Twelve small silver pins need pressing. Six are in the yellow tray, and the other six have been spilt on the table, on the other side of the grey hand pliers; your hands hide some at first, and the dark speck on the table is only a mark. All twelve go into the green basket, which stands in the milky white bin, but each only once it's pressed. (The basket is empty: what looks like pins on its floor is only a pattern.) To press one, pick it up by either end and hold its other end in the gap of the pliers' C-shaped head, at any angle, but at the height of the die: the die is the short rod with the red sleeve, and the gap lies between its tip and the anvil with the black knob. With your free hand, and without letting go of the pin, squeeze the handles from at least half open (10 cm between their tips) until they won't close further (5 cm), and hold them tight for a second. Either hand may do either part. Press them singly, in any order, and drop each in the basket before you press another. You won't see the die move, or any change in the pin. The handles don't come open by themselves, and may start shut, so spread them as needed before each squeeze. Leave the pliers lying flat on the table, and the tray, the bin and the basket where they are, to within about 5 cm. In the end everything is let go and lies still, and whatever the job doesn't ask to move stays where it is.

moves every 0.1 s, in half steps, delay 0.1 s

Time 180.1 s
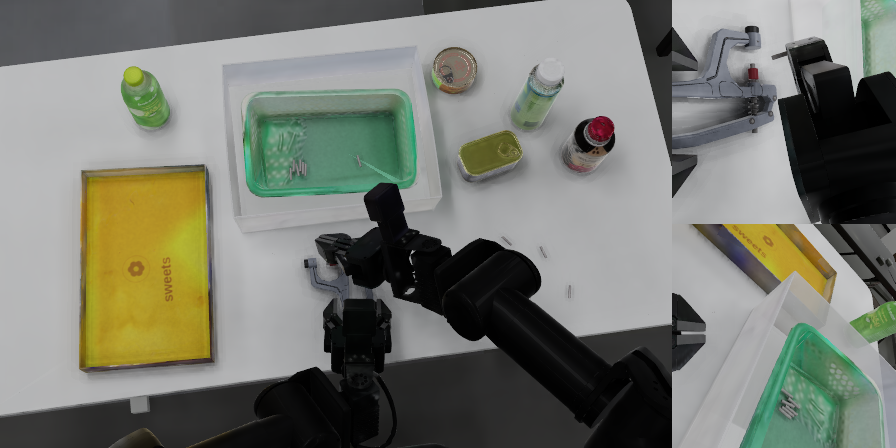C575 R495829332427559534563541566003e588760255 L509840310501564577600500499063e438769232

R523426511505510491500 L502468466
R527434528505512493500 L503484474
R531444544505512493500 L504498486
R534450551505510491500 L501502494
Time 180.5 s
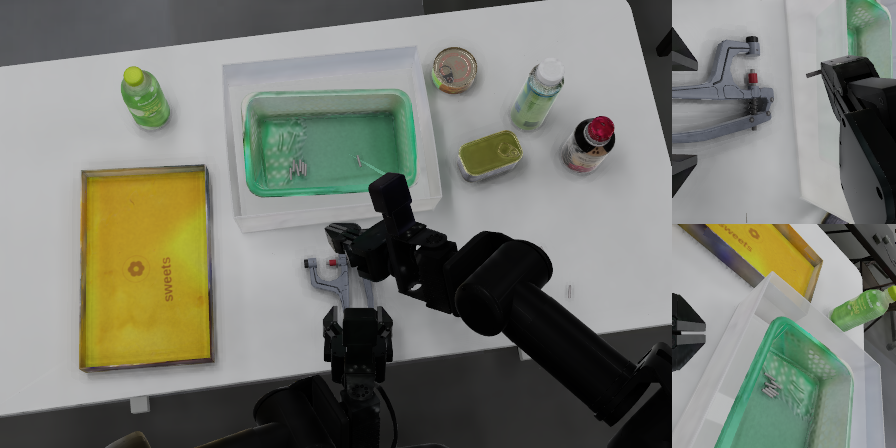C575 R499817335434563541571535561003e593758255 L509835306501564577600500499063e434768231

R530462564505510491500 L501502494
R529478574505512491500 L501502494
R529486576505512491500e472492527 L502502496
R527494576505512491500e468492526
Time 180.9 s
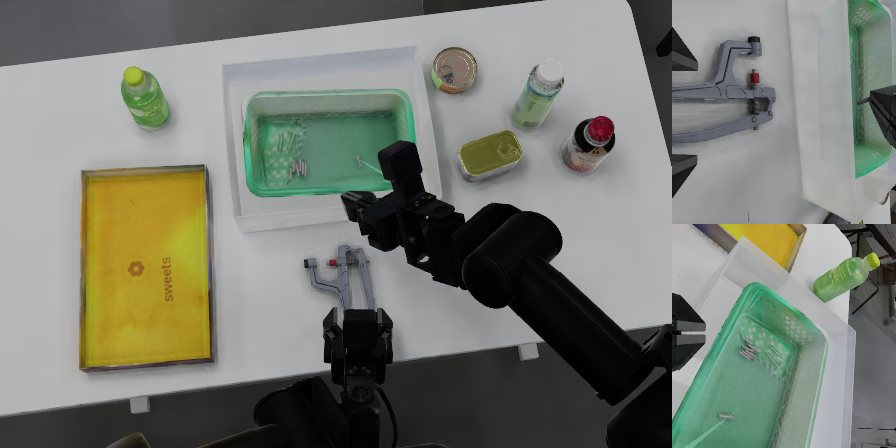C575 R505812347442566547578528557003e592755260 L509835306501564577600500499063e434768231

R523498575505512493500
R525502574503512490500
R518520567503512490500
R508538562505512489500
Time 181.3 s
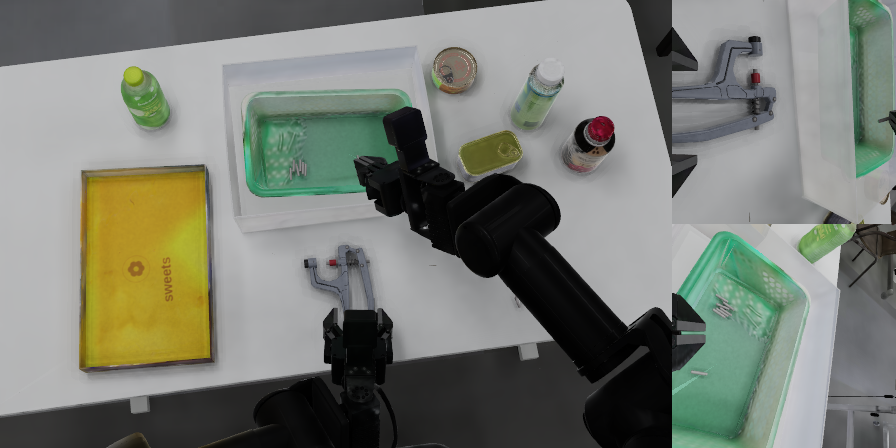C575 R510813361451568554584521550003e585753265 L509835306501564577600500499063e434768231

R504546549503510490500
R502526531501506494500
R501522520501506496500
R498528518502506496500
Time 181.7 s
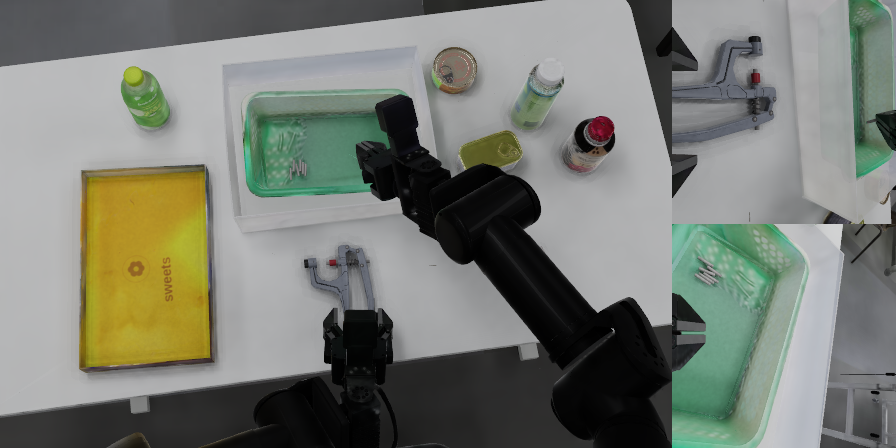C575 R511820369458570558588515545003e576751269 L509835306501564577600500499063e434768231

R497532510501504496500
R499524508501504496500
R501518510
R499514510502502498500
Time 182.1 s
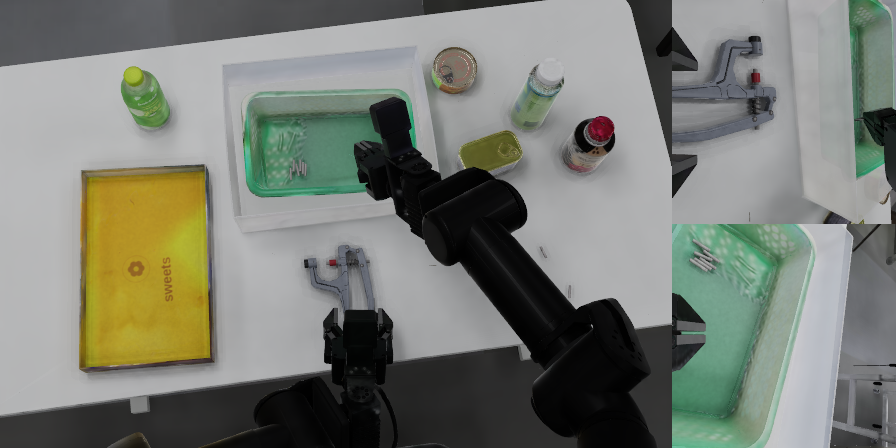C575 R510826371462571560589512543003e570751270 L509835306501564577600500499063e434768231

R501512508
R499512508500502498500
R499512508501504496500
R499510508
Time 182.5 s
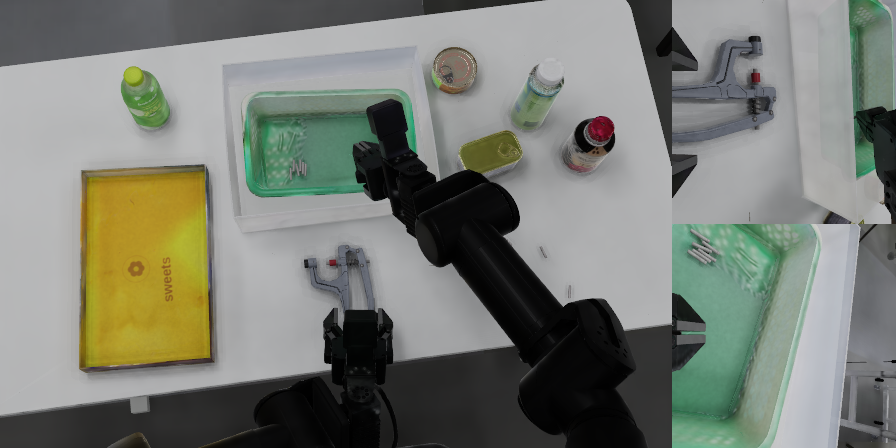C575 R510829372464571560590511542003e566751271 L509835306501564577600500499063e434768231

R501504506
R503500504
R501498504
R502498502
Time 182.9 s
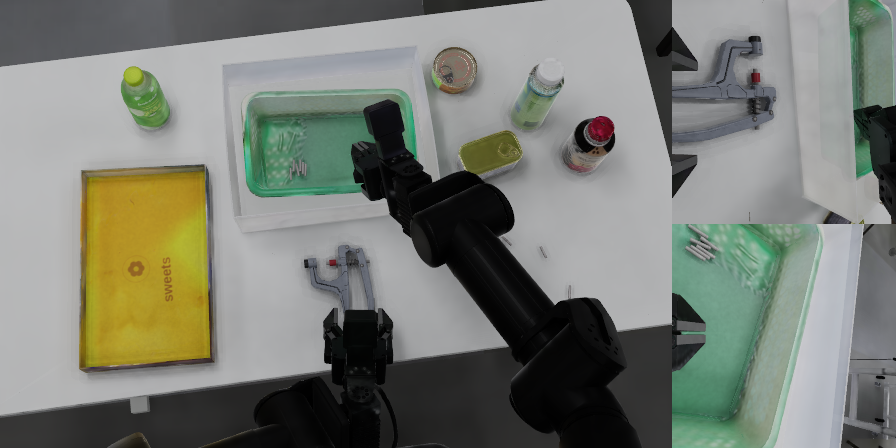C575 R510830372465571561591510541003e564750271 L509835306501564577600500499063e434768231

R502498502
hold
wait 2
R502500502500500500524 L500500500500500500460
R502500502500500500524 L500498500500500500460
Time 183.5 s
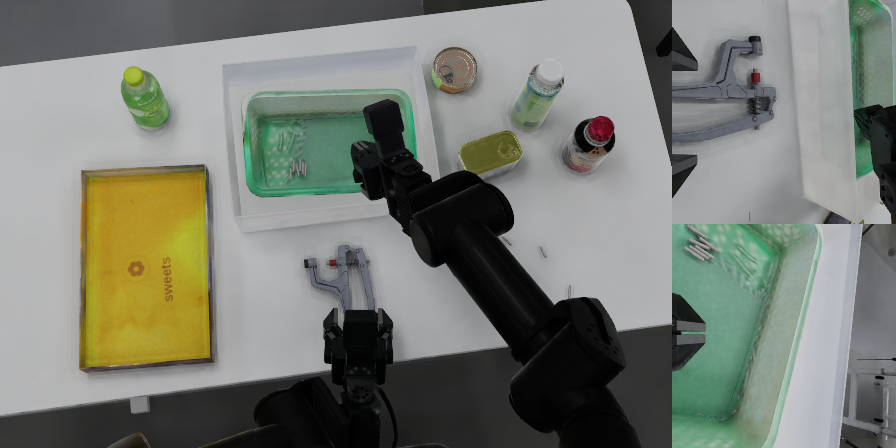C575 R510830373465571561591510541006e565750271 L509835306501564577600500499057e434768231

R507472489498498498517 L500498500500500500460
R513446475495496495500 L500498500500500500472
R512452481 L500498500500500500483
R515460474497494496500 L500500500500500500494
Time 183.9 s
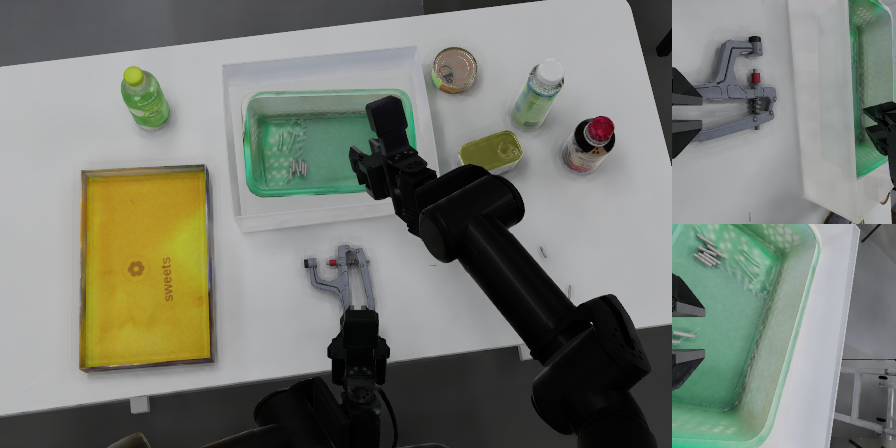C575 R512824370466573559590508542026e572751271 L509835306501564577600500499008e434768231

R526464455489490491500 L498500502
R532452456489490491500
R519466478495494495500
R522478473495494495500 L500500500
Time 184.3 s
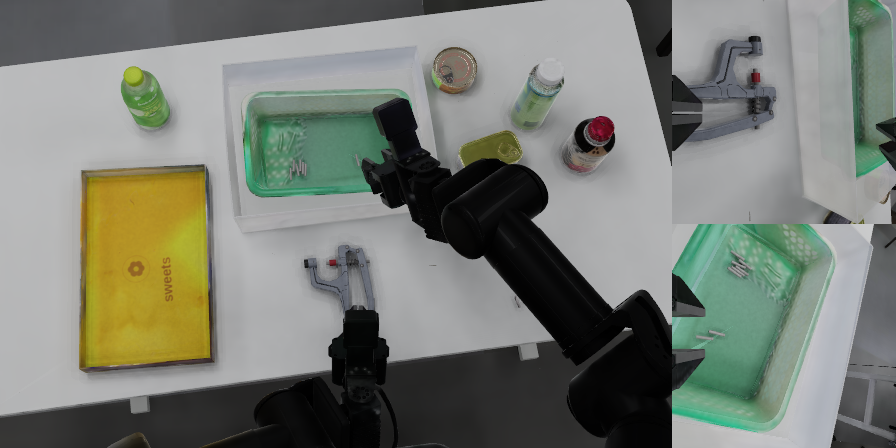C575 R517816362467579552588506547026e582750269 L509835306501564577600500499002e434768231

R534486452491492491500 L500502500500498500500
R545482447491492491500 L500504500
R526490467493494495500
R530498468493494493500 L502502500
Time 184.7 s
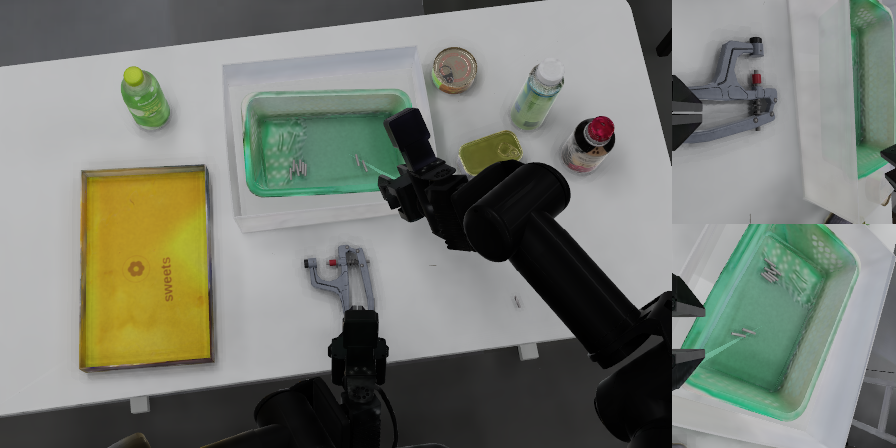C575 R523813354469583546586504551026e590749267 L509835306500564577600500500002e435768231

R538500452491492491500 L502504500
R551500446489492491500 L502504500500498500500
R530500468493496495500
R535508478493494493500 L502502500
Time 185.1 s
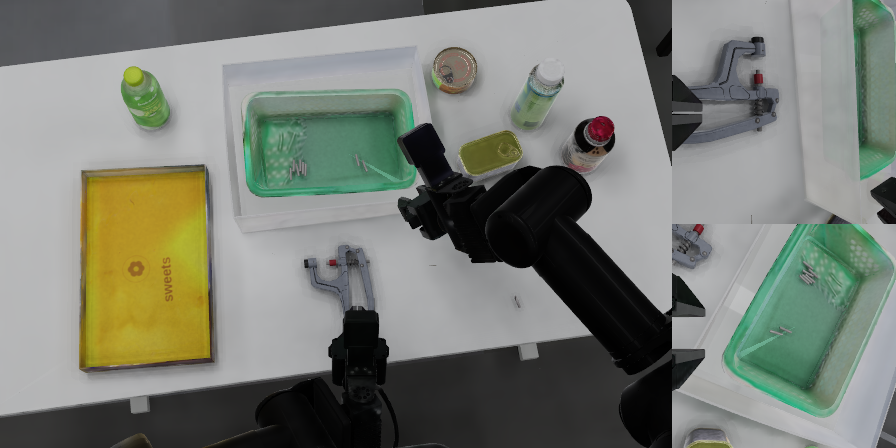C575 R531813345472588539583502555026e596747265 L509836306500564577600500500002e435769231

R548516470491490491500 L500504500500496500500
R567522468489492489500 L500506500
R539512481493496493500 L502504498
R537518493493494493500 L500504500
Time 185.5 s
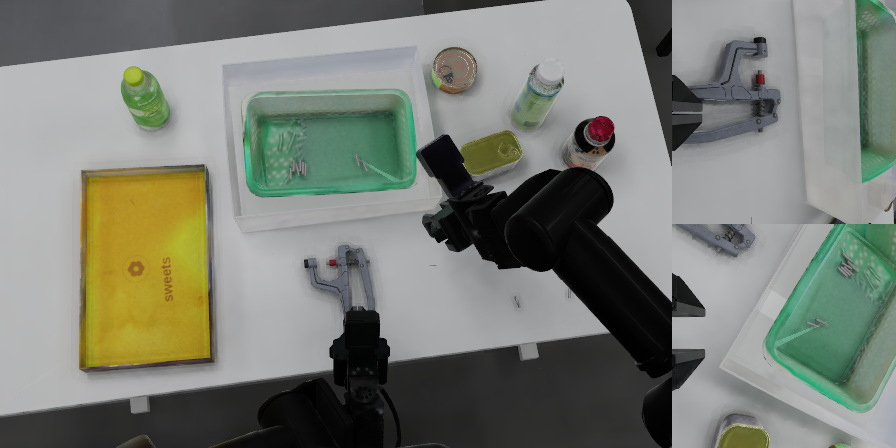C575 R540816340475592532581501559026e601745264 L509837306498564577600500502002e436769231

R549530494491490491500 L502504500
R571538495490492487500 L502506500500498500500
R543522497493496493500 L502504500
R538522501493496493500 L502504500
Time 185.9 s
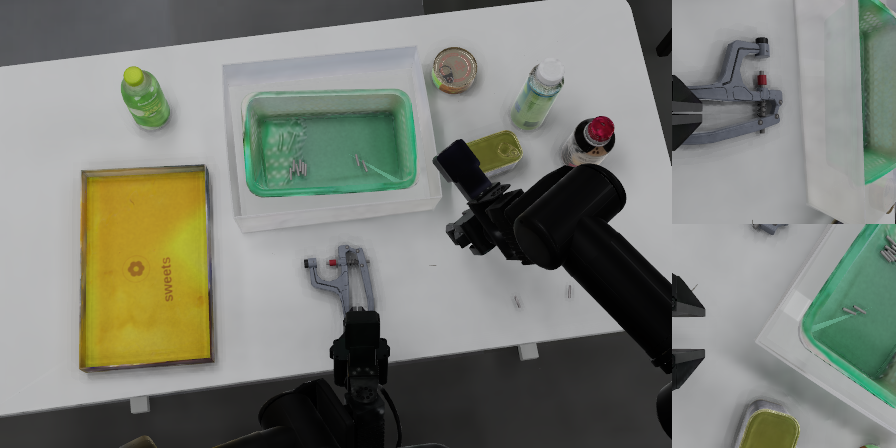C575 R550822338479595524577500564026e603741266 L509838306498564577600500503002e437769230

R550532500491492491500 L500506500500498498500
R563538500489492489500 L500506500
R542524501493496493500 L502504498
R532518502495496493500 L502504500
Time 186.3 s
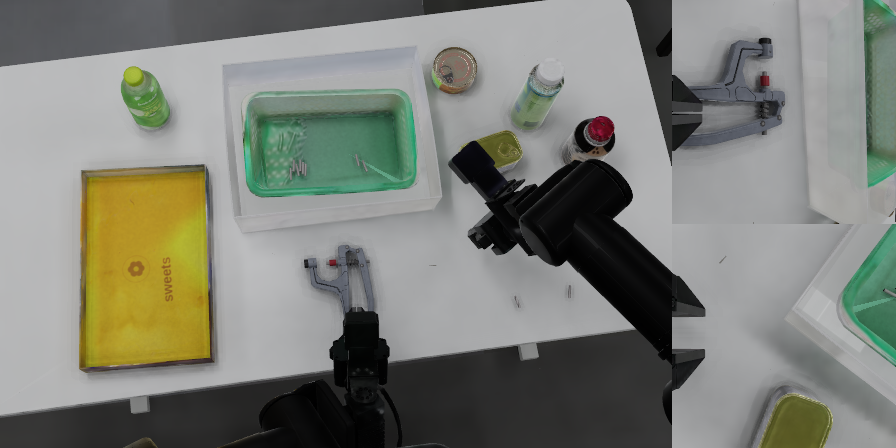C575 R559828338484597518574500567026e604739268 L509838306497564577600500503002e437769230

R530520502495496495500 L502504500
R530520500497496496500 L500504500e503498510
R524514501497498496500 Le503498510
R520512501 L499500504
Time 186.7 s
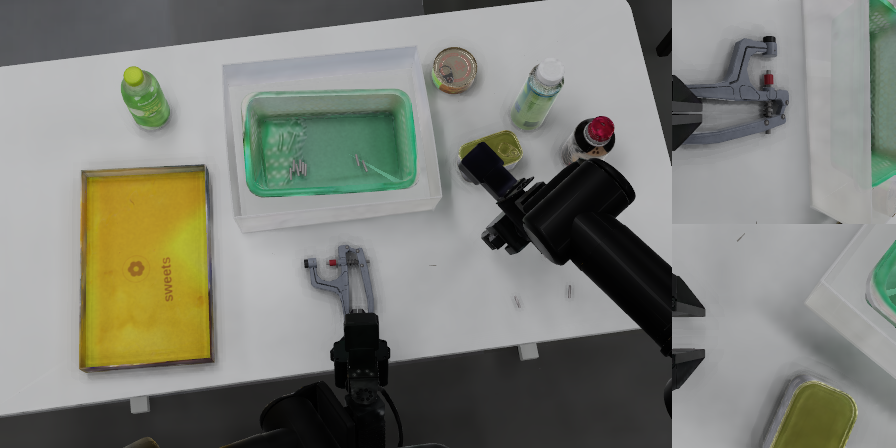C575 R565832338486598514572500570026e604738269 L509839305498565576600499504002e438769230

R516510502498498498500 L498500504
R512510500 L500502502
R512508500496498498500
R514508500
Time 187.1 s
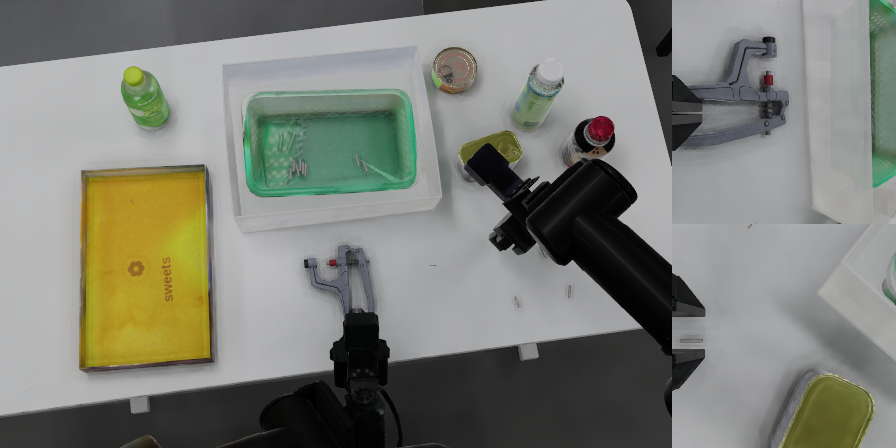C575 R568834338488598512571500571026e603737269 L509840305497565576600500504002e438769231

R512506502 L502500502
R506504501
R504502501
hold
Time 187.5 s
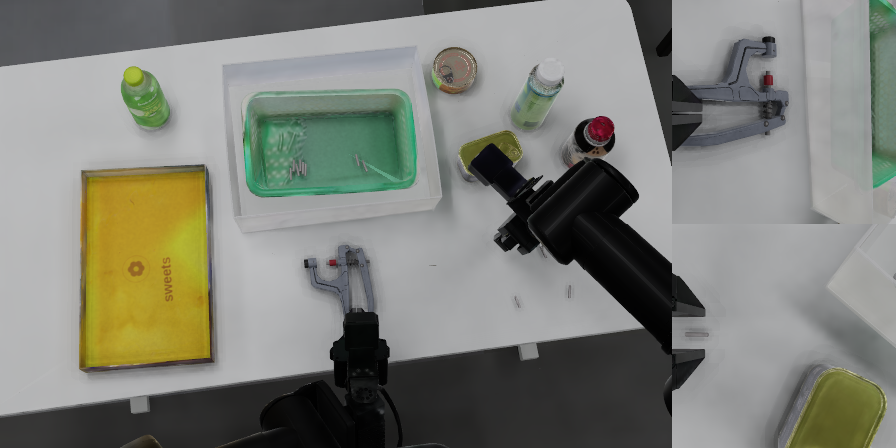C575 R570835338488599511571500571026e603737270 L509840305497564576600500504002e438769231

hold
hold
R498504502498500498490 L500502498500500500540
R495510505500500498490 L502504496500500500540
R491514507500498500493 L503504494500500500540
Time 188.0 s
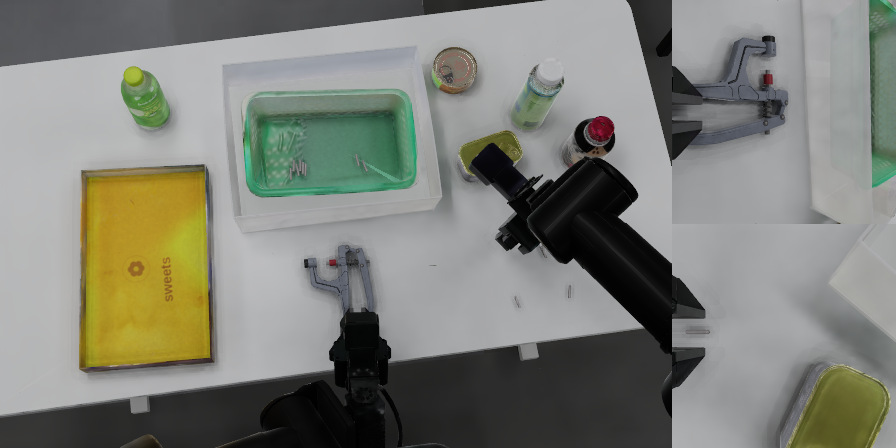C575 R570835338489599511571500571020e602737270 L509840306498564577600500504022e438769231

R493516505 L501504494500500502531
R494520503 L501504494500500502520
R491520507 L499504494500498500510
R494514503 L499504496
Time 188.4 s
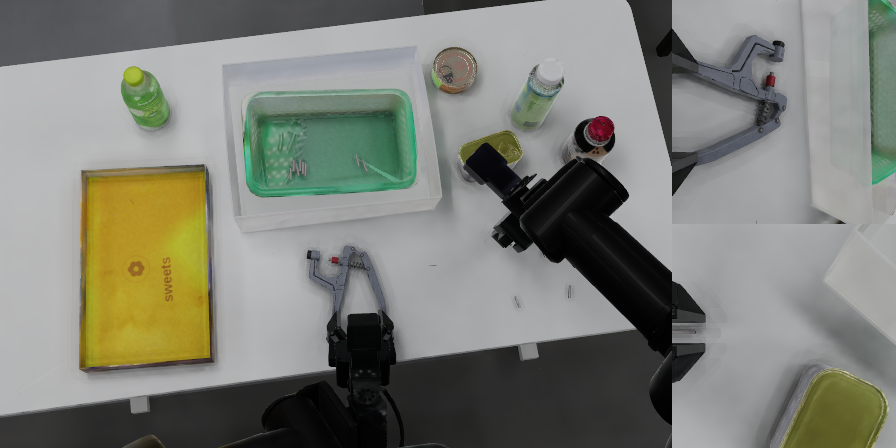C575 R569839340489599511570500571017e599738271 L509840305497564577600500504060e439769231

R496510499 L499496496
R498510498 L499490496
R498512498 L498486498
R498514498 L496486499
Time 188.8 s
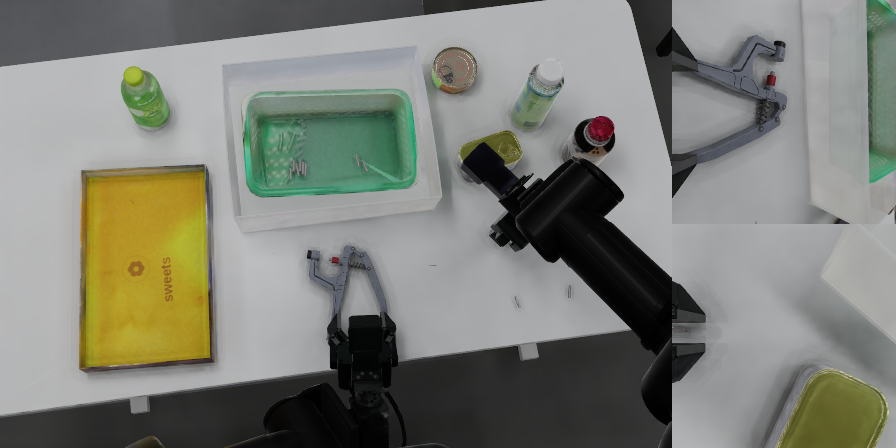C575 R568840341489599512570500571017e597739272 L510839305497564577600499504062e438769231

R496514498 L496484503
R497510496 L496488503
R499506496 L496494503
R499504496 L496498501
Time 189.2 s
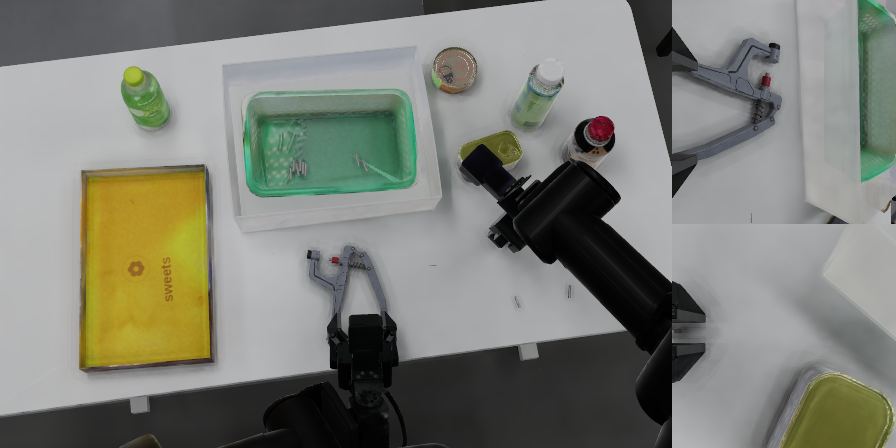C575 R568842341489599511570500571017e596740272 L510836304497564577600499504062e437769231

R498504498 L496500501
R498504498 L496500501
R498502498 L496500501
hold
